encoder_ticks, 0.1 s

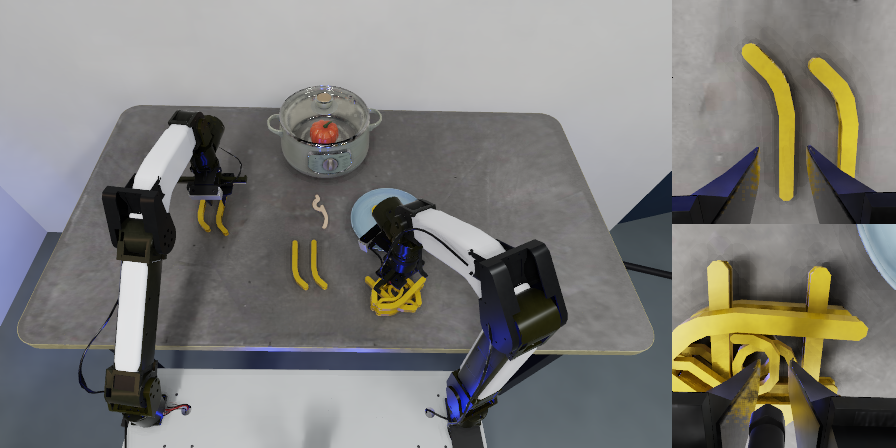R joints 24 93 61 -57 2 -19, 257 -195 43, -1 -3 -100, 71 -71 1, 18. L joints -7 141 134 -84 0 172, 473 240 51, -6 0 -100, 0 100 0, 27. Camera -151 -42 852, 57 -1 -82, 0 -100 2
2320,3109,2744,1401,2074,1831,18,1963,3657,3575,1093,2043,4009,27

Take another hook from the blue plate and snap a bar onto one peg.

2318,3114,2825,1332,2071,1690,20,1964,3665,3582,1061,2041,4031,26
